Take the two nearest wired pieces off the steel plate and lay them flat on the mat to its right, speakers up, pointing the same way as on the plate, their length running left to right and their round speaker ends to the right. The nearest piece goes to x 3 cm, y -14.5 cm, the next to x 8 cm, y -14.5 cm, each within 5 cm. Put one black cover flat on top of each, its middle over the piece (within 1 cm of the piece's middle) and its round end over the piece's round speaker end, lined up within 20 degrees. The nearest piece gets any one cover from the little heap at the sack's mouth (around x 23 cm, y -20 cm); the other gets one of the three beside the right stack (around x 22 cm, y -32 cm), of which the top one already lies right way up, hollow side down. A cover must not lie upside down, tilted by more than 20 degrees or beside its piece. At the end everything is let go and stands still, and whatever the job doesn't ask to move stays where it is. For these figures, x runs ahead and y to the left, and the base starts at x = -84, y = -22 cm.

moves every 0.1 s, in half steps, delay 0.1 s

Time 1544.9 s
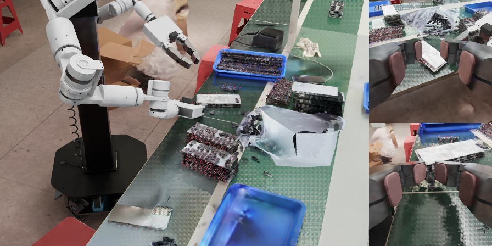C534 R513775695537544582591502458020e408685575 L508739730567546441432504426046e379726843 E500528

hold
hold
hold
hold
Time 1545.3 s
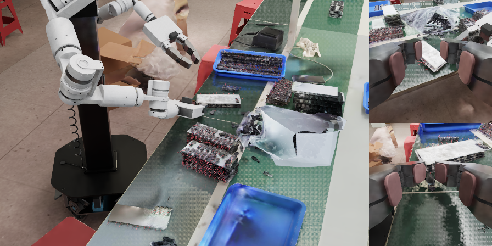C534 R513775695537544582591502458020e408685575 L508739730567546441432504426046e379726843 E500528

hold
hold
hold
hold
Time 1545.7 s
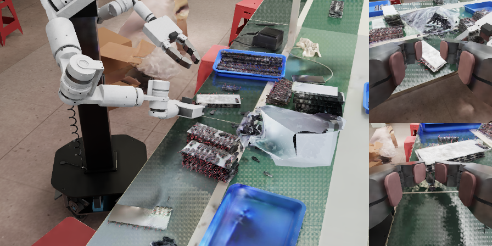C534 R513775695537544582591502458020e408685575 L508739730567546441432504426046e379726843 E500528

hold
hold
hold
hold
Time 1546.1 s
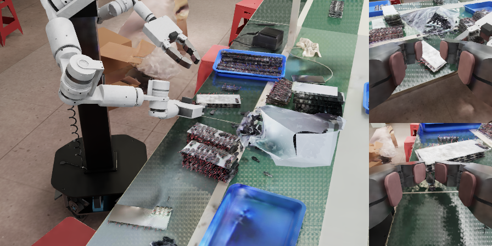C534 R513775695537544582591502458020e408685575 L508739730567546441432504426045e379726843 E500528

hold
hold
hold
hold
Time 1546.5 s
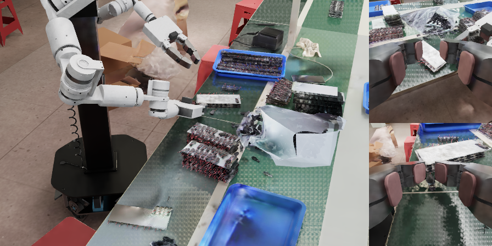C534 R513775695537544582591502458020e408685575 L508739730567546441432504426045e379726843 E500528

hold
hold
hold
hold
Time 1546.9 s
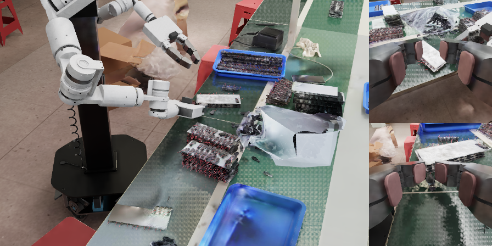C534 R513775695537544582591502458020e408685575 L508739730567546441432504426045e379726843 E500528

hold
hold
hold
hold
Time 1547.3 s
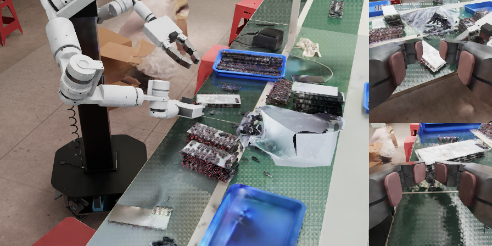C534 R513775695537544582591502458020e408685575 L508739730567546441432504426045e379726843 E500528

hold
hold
hold
hold
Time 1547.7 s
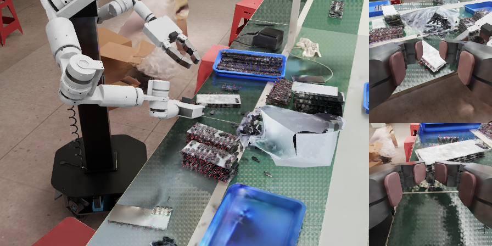C534 R513775695537544582591502458020e408685575 L508739730567546441432504426045e379726843 E500528

hold
hold
hold
hold
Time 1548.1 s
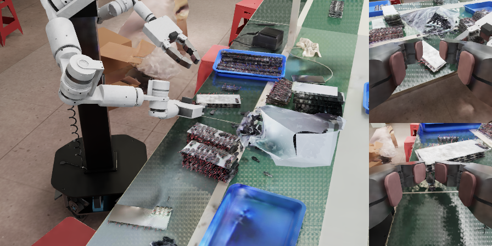C534 R513775695537544582591502458020e408685575 L508739730567546441432504426046e379726843 E500528

hold
hold
hold
hold
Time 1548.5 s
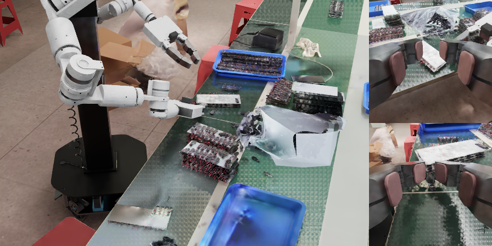C534 R513775695537544582591502458020e408685575 L508739730567546441432504426044e379726843 E500528

hold
hold
hold
hold
